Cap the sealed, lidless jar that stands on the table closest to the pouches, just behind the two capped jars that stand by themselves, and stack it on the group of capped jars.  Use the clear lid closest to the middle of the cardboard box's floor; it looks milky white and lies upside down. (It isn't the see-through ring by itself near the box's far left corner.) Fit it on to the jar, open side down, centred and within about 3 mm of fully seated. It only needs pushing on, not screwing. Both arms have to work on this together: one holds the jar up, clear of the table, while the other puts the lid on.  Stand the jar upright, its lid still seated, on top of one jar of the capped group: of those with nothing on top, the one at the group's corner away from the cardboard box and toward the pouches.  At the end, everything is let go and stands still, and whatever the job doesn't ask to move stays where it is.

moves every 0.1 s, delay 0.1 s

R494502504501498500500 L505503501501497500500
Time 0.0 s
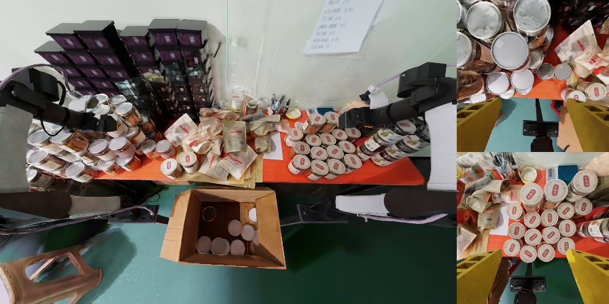C558 R622603348499588547600502500094 L377605343499590543600499505094

R489504508503496500500 L511506501501494501500
R475507518507491499500 L524511503504487502500
R462509523510487499500 L533512502507480503500
R446511524513483500500 L542518501509470504500
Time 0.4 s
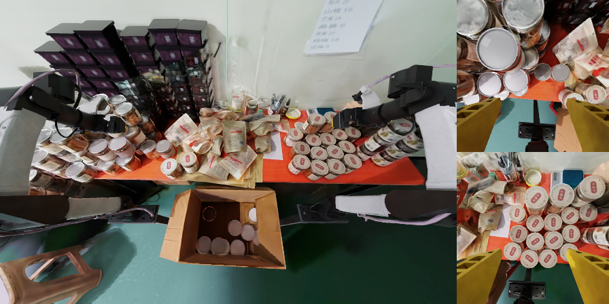C558 R615607355494586551600501510094 L386610345496590543600501508094

R437513524515481500500 L544523502510461504500
R430514518515480501500 L542530505512456504500
R427515511514481502500 L538533509514453505500
R427514501514481504500 L535539511515454505500
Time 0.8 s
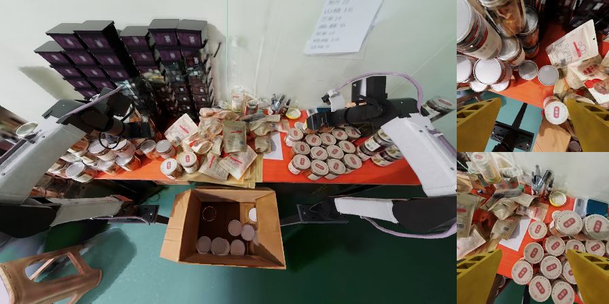C558 R590613363478576562594498535094 L406622344478588543593506536094

R427513494514481505500 L534542511517457505500
R428512483513481506500 L527541512517462503500
R428511477513482507500 L522540514517468502500
R432510468512482509500 L510533515514475501500
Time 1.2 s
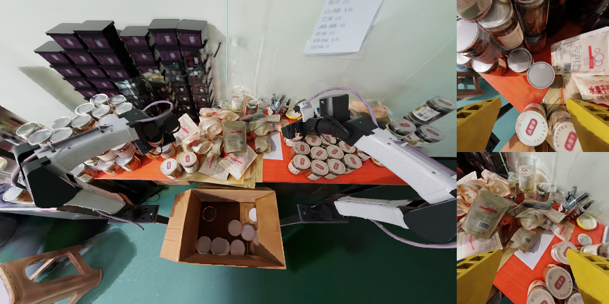C558 R563620360457563565581496558094 L418639347457582538574508567094

R435510462511482510500 L503529514511482501500
R441510454510482511500 L496519512509489501500
R444509448509481511500 L492513510506495502500
R452508441508481512500 L492505506504498502500
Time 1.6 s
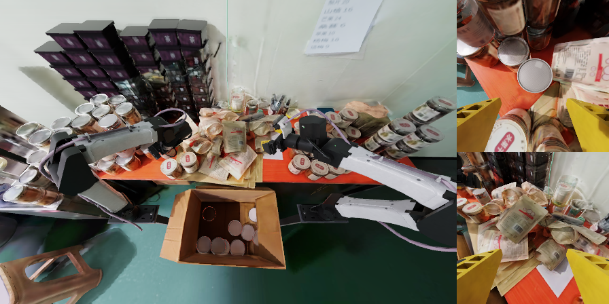C558 R540625345435548558565496576094 L420648350452579538564502577094

R456506437508481513500 L492501505502499503500
R465506433506481514500 L493499505502499503500
R471506430505482514500 L494498505502499502500
R476505438503484513500 L495498505502499502500
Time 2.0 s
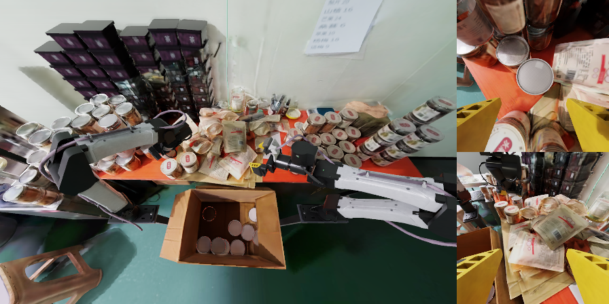C558 R525629322415532542544497590094 L419649350452579539564502577094

R477503447502486512500 L495498504502499502500
R479501467501491508500 L495498504502499502500
R479505480500495504500 L495498504502499502500
R484503493 L495498504502499502500
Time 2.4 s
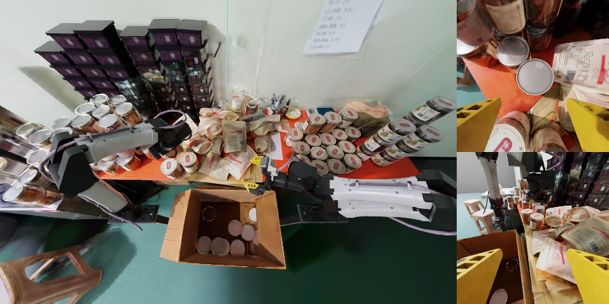C558 R518630307407521529530498595094 L419649350452579538564502577094

R488500499 L495498504502499502500
R492494502 L496499504
R494489501500501503500 L497499503
R494486501500501504500 L498500501
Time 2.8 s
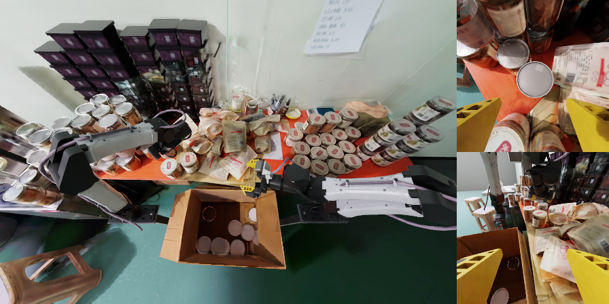C558 R516633307407524529529498596094 L418648351450577539563501578094

R494486500500500505500
R494486500501500504500
R495486500501500504500
R495487500500500504500
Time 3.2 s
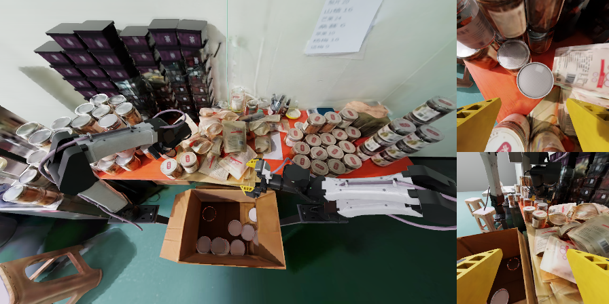C558 R516633307407523529530499596094 L418648351450577539563501578094

R495486500500500504500
R495487500500500504500
R495486500501500504500
R495487500501500504500
R495487500501500504500
R495487500501500504500
R495487500500500504500
R495487500500500503500
R495488500500500503500
R495488500501500503500
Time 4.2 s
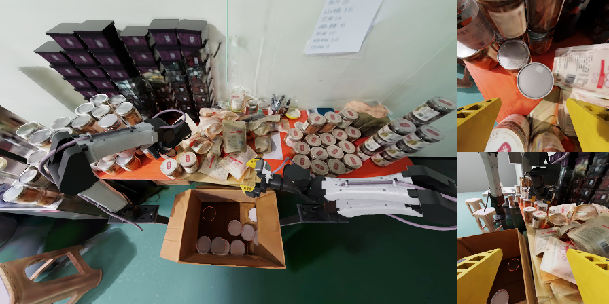C558 R516633307407523529530499596094 L418648351450577539563501578094

R495488500500500503500
R495488500500500503500
R495488500501500503500
R495488500501500503500
R495488500500500503500
R495488500500500503500
R495488500501500503500
R495488500501500503500
R495488500500500503500 L498504502
R495488500500500503500 L496508505
R495488500501500503500 L491516508
R495488500501500503500 L488520510
R495488500500500503500 L489516506498502502500
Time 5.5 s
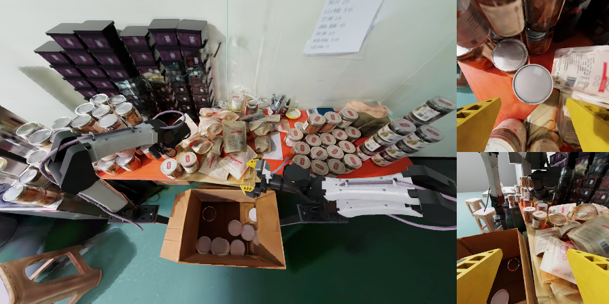C558 R516633307407523529530499596094 L416653355451577540562499579094

R495488500500500503500 L491514505497502502500
R495488500501500503500 L493512506498502501500
R495488500501500503500 L493512506
R495488500500500503500 L494510503
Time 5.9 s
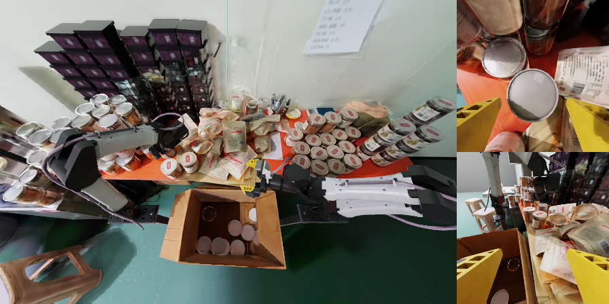C558 R516633307407523529530499596094 L412658357450577540562500578094

R495488500500500503500 L496508503
R495488500501500503500 L497507503
R495488500501500503500 L496508502
R495488500500500503500 L497507502
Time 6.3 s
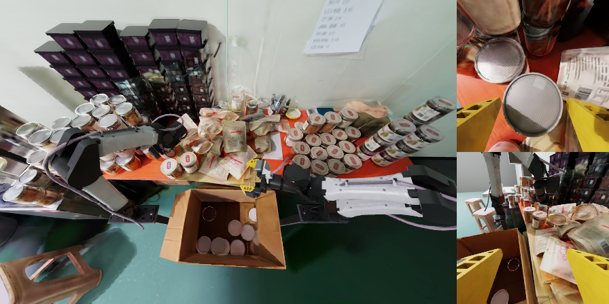C558 R516633307407523529530499596094 L411660358450577540563500578094

R495488500500500503500 L497507502
R495488500501500503500 L498506502
R495488500501500503500 L499504500
R495488500500500503500 L500502499
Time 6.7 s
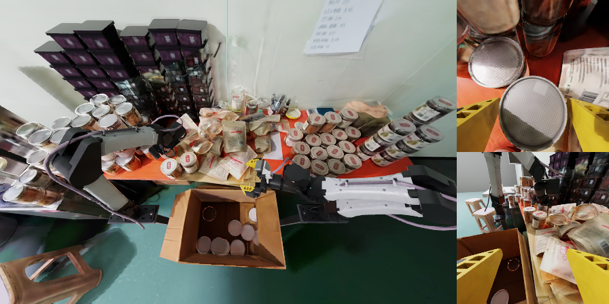C558 R516633307407523529530499596094 L409662359450577539563501578094

R495488500500500503500
R495488500501500503500
R495488500501500503500
R495488500501500503500
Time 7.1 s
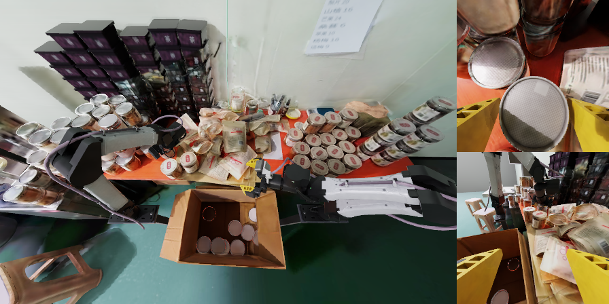C558 R516633307407523529530499596094 L409662359449577539563502578094

R495488500500500503500
R495488500500500503500
R496490501
R497492500
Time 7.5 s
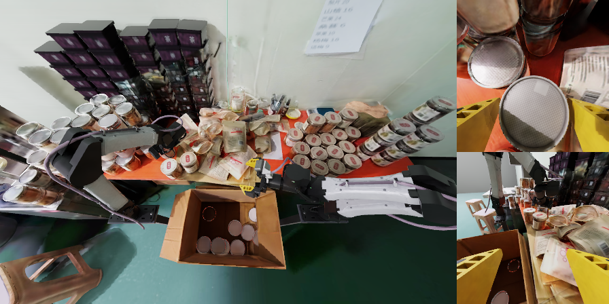C558 R515632307407522529529499596094 L410662359450577539563502577094

R497492500
R497492500
R497492500
R497492500
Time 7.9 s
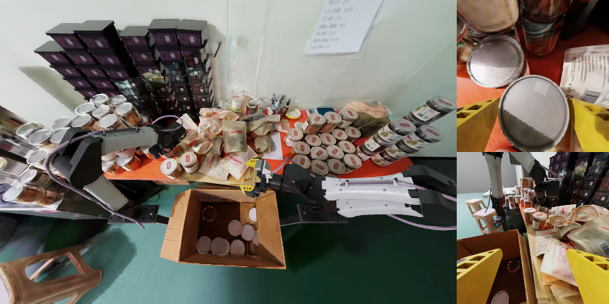C558 R515631307407522529529499596094 L410662359450577539563502577094

R498494500
R499496501
hold
hold
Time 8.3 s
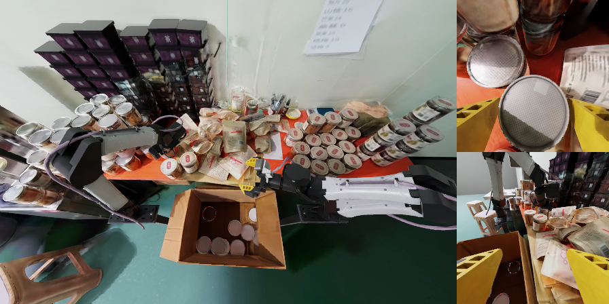C558 R514630307406520529529500596094 L410662359450577539563502577094

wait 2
L500500500500500500460
L500500500500500500460
L500500500500500501460
L500500500500500500460
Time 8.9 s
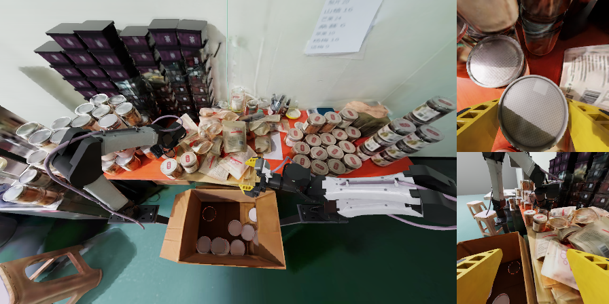C558 R514630307406520529529500596094 L410662359450577539563502577080

L500500500500500500460
L501496500
L503492500
L506478501
L509463502
L512441507504500499490
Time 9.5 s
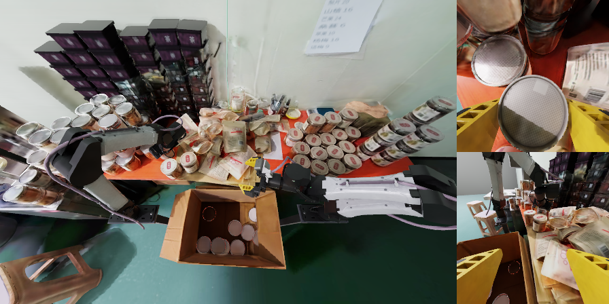C558 R514630307406520529529500596094 L409659356448579533563509577080

L514423512509500498490
L519417513510503496490
L522418511509506495490
L532440507503515494490
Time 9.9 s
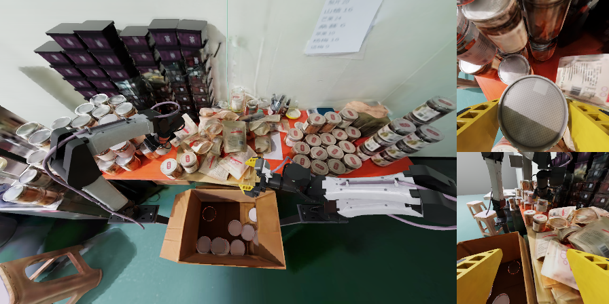C558 R514630307406520529529500596094 L412641358449579533564509576080

L541461502496524493490
L551481495490534493490
L556491491486541493490
L559495487485545493490
